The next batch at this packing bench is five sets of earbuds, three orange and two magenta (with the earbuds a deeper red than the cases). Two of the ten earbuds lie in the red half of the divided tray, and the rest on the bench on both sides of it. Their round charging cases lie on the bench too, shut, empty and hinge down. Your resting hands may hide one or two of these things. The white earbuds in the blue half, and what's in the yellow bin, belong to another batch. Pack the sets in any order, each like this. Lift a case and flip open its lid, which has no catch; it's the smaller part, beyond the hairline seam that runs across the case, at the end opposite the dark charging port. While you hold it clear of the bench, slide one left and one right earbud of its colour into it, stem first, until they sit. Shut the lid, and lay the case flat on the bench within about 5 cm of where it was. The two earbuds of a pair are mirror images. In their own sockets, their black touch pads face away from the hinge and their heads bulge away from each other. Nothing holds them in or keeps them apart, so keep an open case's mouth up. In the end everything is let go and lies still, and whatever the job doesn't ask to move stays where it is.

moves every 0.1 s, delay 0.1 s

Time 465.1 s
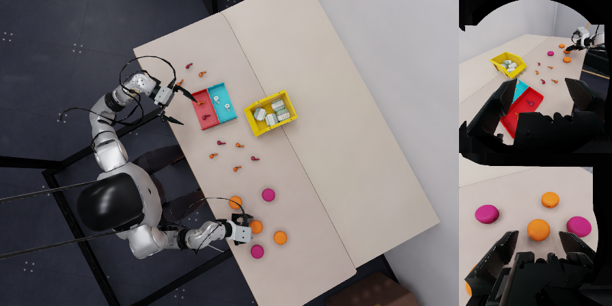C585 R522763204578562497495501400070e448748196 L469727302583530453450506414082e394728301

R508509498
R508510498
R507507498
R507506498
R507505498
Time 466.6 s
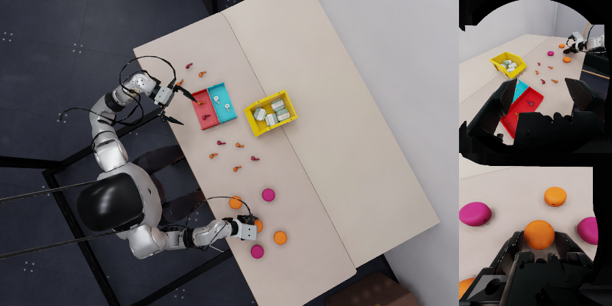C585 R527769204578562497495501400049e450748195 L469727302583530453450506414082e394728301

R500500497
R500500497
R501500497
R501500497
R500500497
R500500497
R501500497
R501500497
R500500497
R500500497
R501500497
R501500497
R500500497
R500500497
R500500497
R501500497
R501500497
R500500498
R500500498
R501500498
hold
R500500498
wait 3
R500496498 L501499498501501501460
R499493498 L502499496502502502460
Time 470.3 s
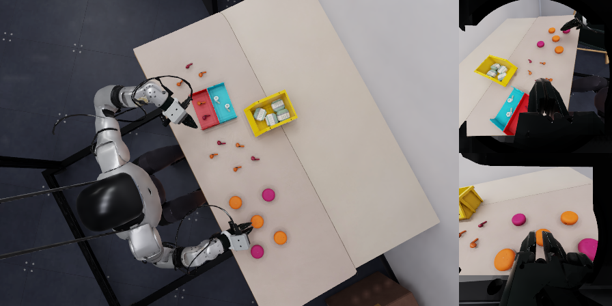C585 R520752209579546541537517409005e445744181 L475722288568554449433516427000e404715310

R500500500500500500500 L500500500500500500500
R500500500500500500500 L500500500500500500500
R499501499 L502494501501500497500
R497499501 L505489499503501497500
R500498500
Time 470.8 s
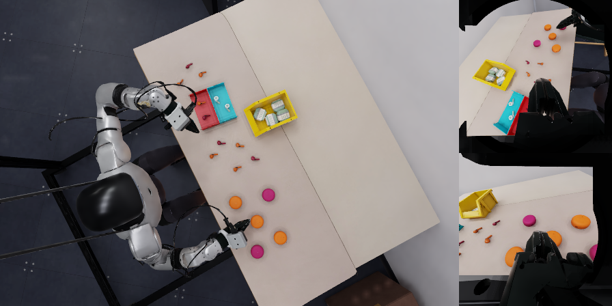C585 R518751213576542549545520413000e443743180 L476721285564557449429518432000e407710311

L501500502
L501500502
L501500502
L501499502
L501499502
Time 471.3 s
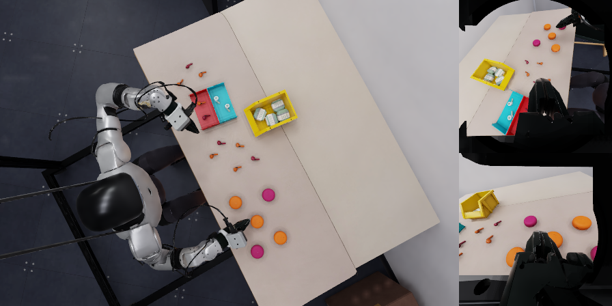C585 R518750213576541550546520413000e443743180 L476721285564558449429517431000e407710311

R501501498499502501540 L501499502
R501503497498504502540 L501499502
R502508496494509504540
R502510495492512505538
R502512495490513507525
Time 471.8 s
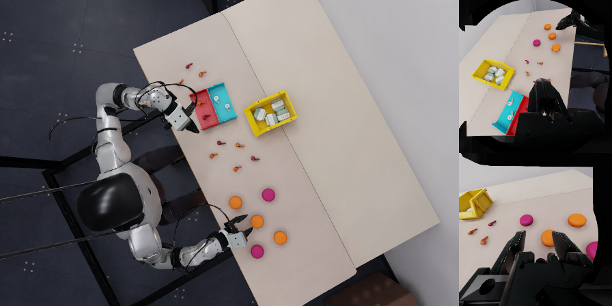C585 R519751211578545543539518410052e443744181 L476721285564558449430517431000e407710311

R502513494490513507510
R500510496493509505500
R500510496493507504500
R501508496493507504500
R501506498494506503500
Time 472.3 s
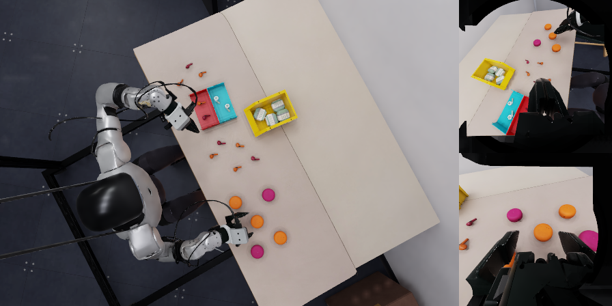C585 R520756209580555524523509403069e446746186 L477721285564558449430517431000e407710311

R500507498495506504500
R500507498495507504500
R500506498495506503500
R500506498495505503500
R500504499496504502500
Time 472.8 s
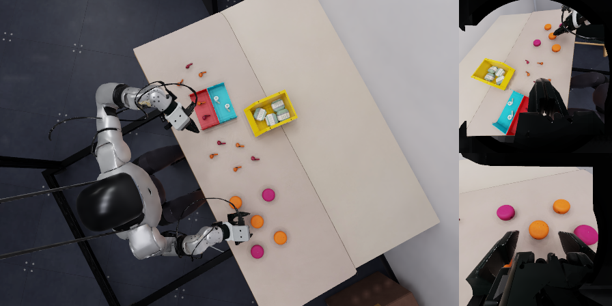C585 R520758208579560512513503401069e448747190 L477721285564558449430517431000e407710311

R500503501498502502500
R499503501
R500502501
R500502501
R500501502
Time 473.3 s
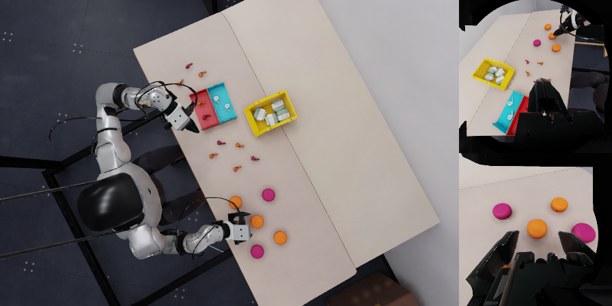C585 R520759207578561509510501401069e449747192 L477721285564558449430517431000e407710311

hold
hold
hold
hold
hold
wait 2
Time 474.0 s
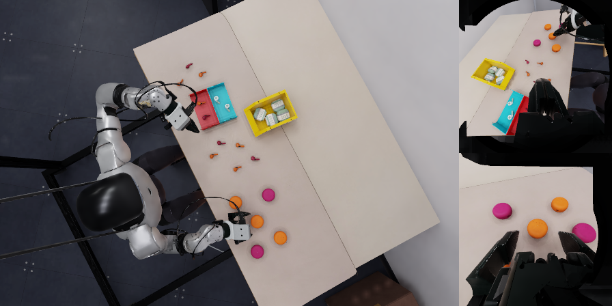C585 R520759208578562509510501401069e449748192 L477721285564558449430517431000e407710311

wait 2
R501502500500503500500
R502503500499505500500
R505506501499510500500
R508507502499514500500
R510511502499515500500
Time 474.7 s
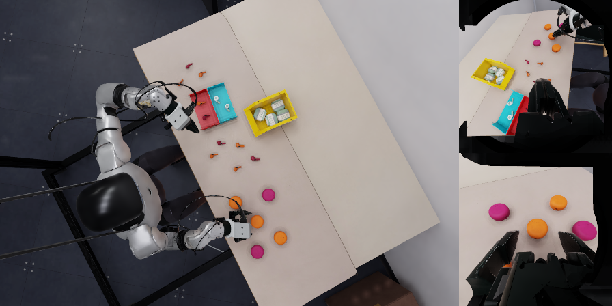C585 R521761208578562502502501400069e449748196 L477721285564558449430517431000e407710311

R511512500499514500500
R507508499499509500500
R507507500500505499500
R507506500
R508507501500502499500
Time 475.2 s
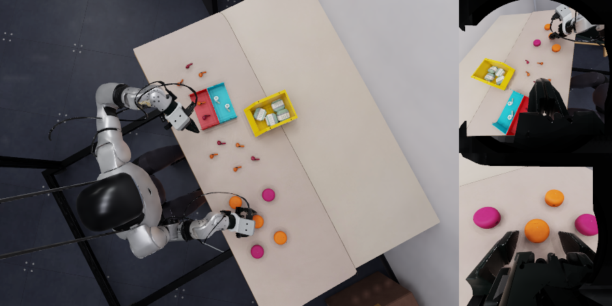C585 R524765208577563489486500401069e450749202 L477721285564558449430517431000e407710311

R506504502
R506503501
R505503501
R506504501
R505502501
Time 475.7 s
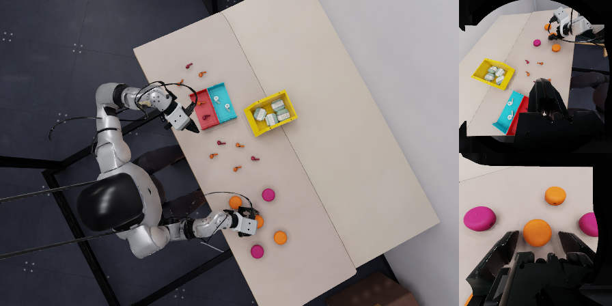C585 R526768208577563487484499401069e451749202 L477721285564558449430517431000e407710311

R505501501
R504500502
R504500502500499499460
R503499502500499499460
R502498502500499499460
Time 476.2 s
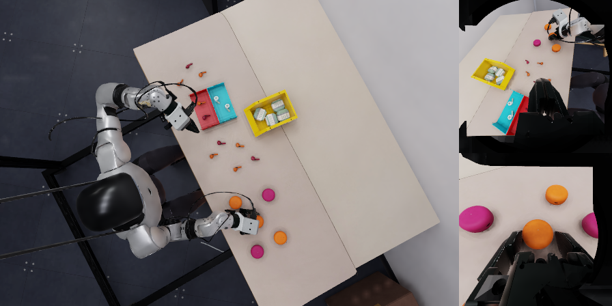C585 R528769208577563487484499401052e452749202 L477721285564558449430517431000e407710311

R501498501500499499460
R501498501500499499460
R501498502500499499460
R501498502
R501498501
R501498501
R501498501
R501498501
R501498501
R501498501
R501498501
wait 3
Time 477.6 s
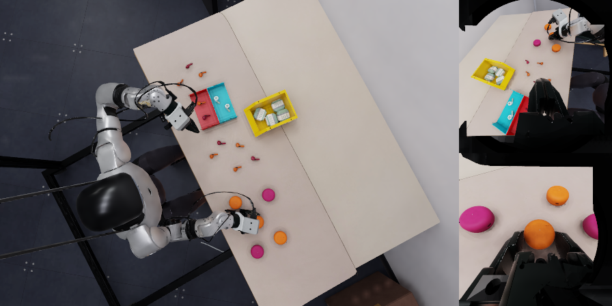C585 R528769208577563488485499401049e452749202 L477721285564558449430517431000e407710311

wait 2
R500495500 L501500498501501501500
R499491500 L501500497
R496484500503495498490 L502500494503502503500
R494478501505490496490 L503501491504503505500
R493474502507484494490 L504501488505504506500
R492472505508481493490 L503505488505504508500
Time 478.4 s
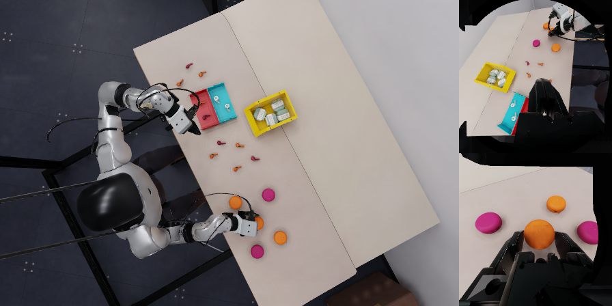C585 R527763208580559496493503400049e451748199 L478719283562561450427520435000e411707312

R491473506509480493490 L503505489505503509500
R490474508510480493490 L503506488505503509500
R488479511510480493490 L503506489505503509500
R487483515510481492490 L503506490505503508500
R486486519510481491490 L504505491505503508500
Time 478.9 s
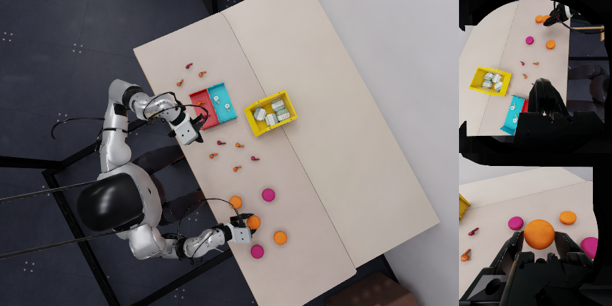C585 R522752212582549528525514404049e448746188 L480718276552570452421519442000e421702312

R485488522510481491490 L505504491506503508500
R484490524510480491490 L505503491506503507500
R484491523509481491490 L505503491506503507500
R484493520509482491490 L505502491506503507500
R484494520508481491490 L506501490507503507500
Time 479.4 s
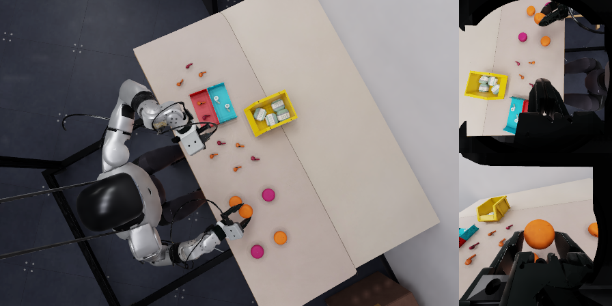C585 R515747223574532559555522420049e441744183 L482718271542579455415516450000e431697310

R484494520508481491490 L506501491507503507500
R483495520508481492490 L506501491506503506500
R483496519508482493490 L506501491506503506500
R483496519508482493490 L506501490506503506500
R483496519508482492490 L507500490507503505500
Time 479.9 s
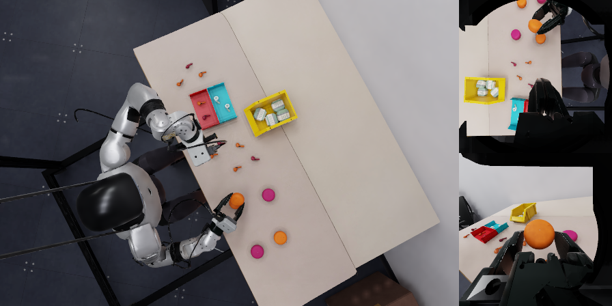C585 R507744233555514583580523444049e440744182 L484717266532586460411513457000e439691305

R483495519508481492490 L507499490507503505500e512482485
R482496519508481493490 L507500490507503505500e511482485
R482496519508482493490 L505502490506504507500
R483496519508482493490 L504504490506504507500
R483497520509482493490 L505503491506504506500
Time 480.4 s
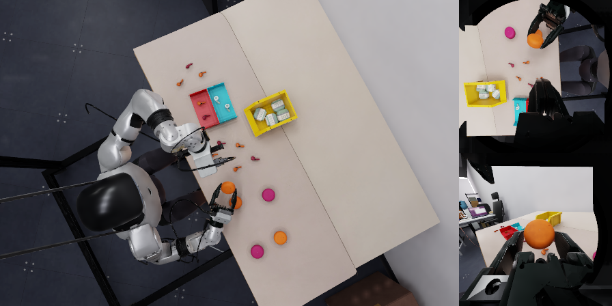C585 R499741244527496596595516474049e444745184 L486717261522592467407509464000e445684299

R483497519508482493490 L505504492506503504500
R483498518508483494490 L505505492506503504500
R486496515507484495490 L504505493506503503500
R489495513506485495490 L505505494506503503500
R494497507504491498490 L504503497504502502500
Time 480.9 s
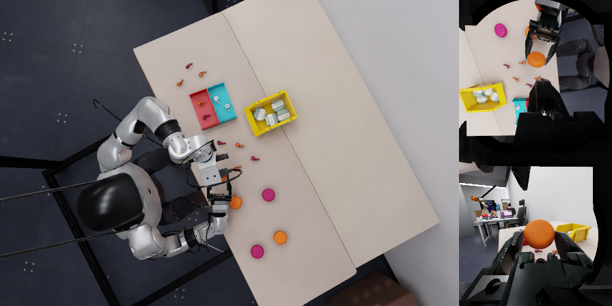C585 R491738253497483599600505504049e450747190 L488720257513596474405504470000e449682293

R497496505504493499490 L503503497503502501500
R498494505505493499490 L503503497503502501500
R499494505504494499490 L502502497503502501500e501492492
R499495503504495500490 L503501498503501500500e500491493
R500495502503496500490 L501502497502501501500
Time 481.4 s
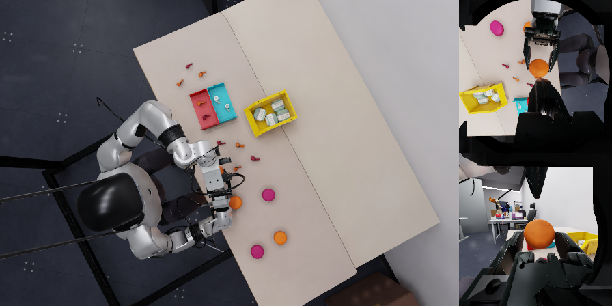C585 R489735256483479596599500517049e455746193 L488721256509597478404503473000e451681290

R501493502503496500490 L501504497
R501493502503496500490 L501503497502502501500
R501494502503496500490 L501502497
R501496501503497500490 L502501497
R502497501502498501490 L502500498502501500500
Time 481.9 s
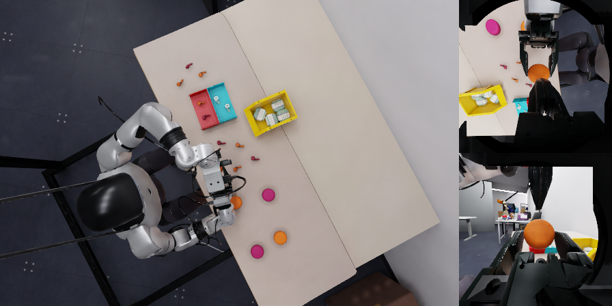C585 R488733258475477594597496524049e458746195 L488723255507598479403501475000e451680289

R502498500e504498497 L502499499
R502498499e503498496 L502499500
R503499498 L502498500
R503498499502501502490 L502498499
R504499498 L502499499
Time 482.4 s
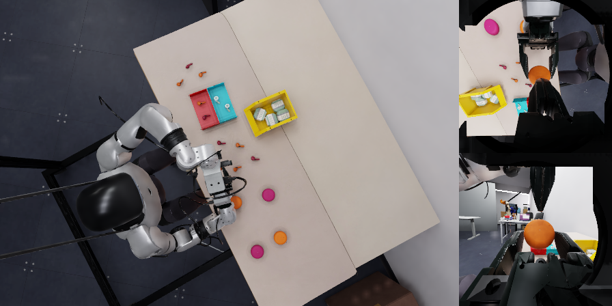C585 R487732259473476593596496527049e459745195 L488723255506598480403501475000e452680288

R504499498 L502499499
R504499499 L502499499
R504498499 L501499499
R503498499 L501498499
R503498498 L501498499
R503499498 L501499499
R503499498 L502499499
R503498498 L501498499
R503498499 L501499499
R503498499 L502498499
R503499498 L502498499
R503499498 L502498499
R503499498 L502499500
R503498498
R503498499
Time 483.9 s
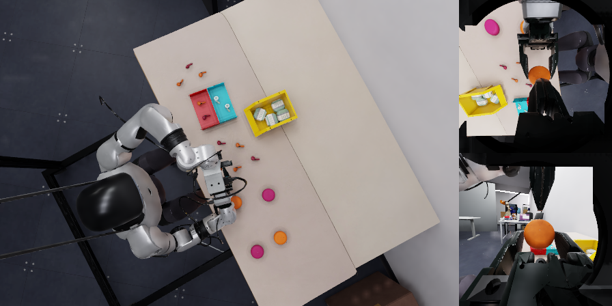C585 R487732259473476593596496527049e459745195 L489723255506598480403501475000e452680288

R503499499
R503499499
R503499499
R503499498
R503499498
R503499499 L500501500499499499500
R503499499 L499502500499497498500
R503499499 L499507498
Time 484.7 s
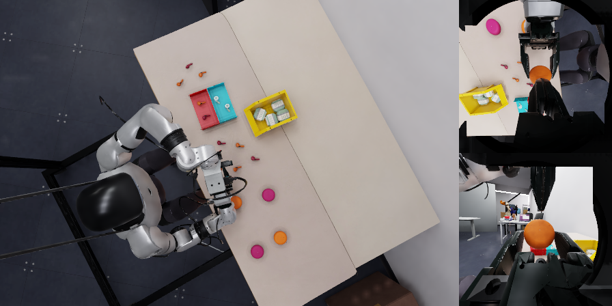C585 R487732259473475593596496527049e459745195 L489723255508598481403503475000e452680288

R503499499 L499511496
R503499499 L499511496
R503499499 L498509497
R503499499 L498507500
L497506502
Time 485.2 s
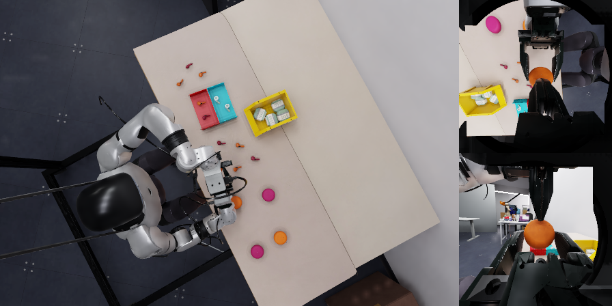C585 R488732258474475593596497526049e459745195 L489727255509598481404504473000e453682289

L497503503
L496501504
R501498499 L496501505
R501498499 L496500507
R500498499 L496501507
